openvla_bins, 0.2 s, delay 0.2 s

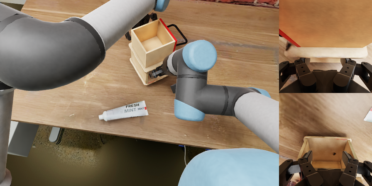R 87 -87 756, -20 0 98, -89 42 -19, 68. L 22 -204 808, 25 79 56, -89 42 -19, 68. Camera 745, -1 -42 -91

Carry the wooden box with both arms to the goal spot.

133 132 127 129 132 136 204 137 130 127 128 132 135 204
